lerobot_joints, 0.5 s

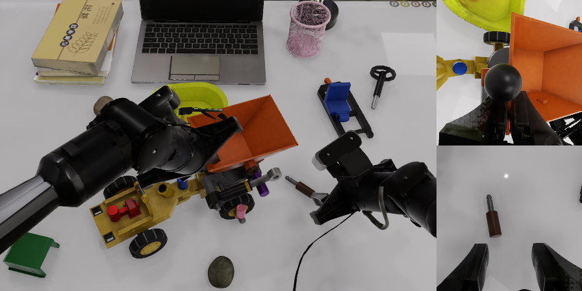R joints -2 96 -48 46 18 -73, 371 -238 51, 48 25 -84, 56 -82 8, 42. L joints -42 111 -94 2 49 -69, 364 -24 161, 40 -34 -85, 29 -83 47, 3. Camera 6 -37 726, 56 -1 -83, -1 -100 0
{"right_j1.pos": -2.2, "right_j2.pos": 95.6, "right_j3.pos": -48.4, "right_j4.pos": 46.0, "right_j5.pos": 18.4, "right_j6.pos": -72.7, "right_grip.pos": 47, "left_j1.pos": -42.5, "left_j2.pos": 110.8, "left_j3.pos": -93.9, "left_j4.pos": 2.3, "left_j5.pos": 48.9, "left_j6.pos": -69.0, "left_grip.pos": 3}

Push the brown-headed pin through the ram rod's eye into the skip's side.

{"right_j1.pos": -4.3, "right_j2.pos": 98.5, "right_j3.pos": -50.5, "right_j4.pos": 55.4, "right_j5.pos": 26.4, "right_j6.pos": -88.0, "right_grip.pos": 47, "left_j1.pos": -42.5, "left_j2.pos": 110.8, "left_j3.pos": -93.9, "left_j4.pos": 2.3, "left_j5.pos": 48.9, "left_j6.pos": -69.0, "left_grip.pos": 0}
